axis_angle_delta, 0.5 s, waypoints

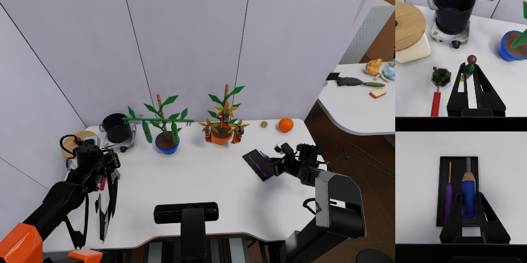R 357 -337 67, 67 37 -65, 49 -87 0, 19. L 322 304 198, 84 7 -54, 14 -99 9, 11. Camera -88 -18 814, 64 -1 -77, -2 -100 -1

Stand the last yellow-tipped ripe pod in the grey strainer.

right position: 0.0 0.0 0.0; rotation: -0.87 -0.47 -0.16 0.1; gripper: 0.0
left position: 0.1 2.9 -2.3; rotation: -0.47 0.32 0.82 5.4; gripper: 0.0
